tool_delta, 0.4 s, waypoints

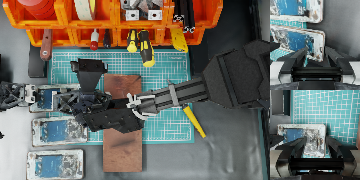R -150 656 107, -38 84 39, 92 39 6, 42. L -285 667 92, 41 91 3, -91 41 -6, 40. Camera 689, 3 98 18, 100 -3 0

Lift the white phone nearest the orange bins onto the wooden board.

R500499499500500500499 L500500500500500500499
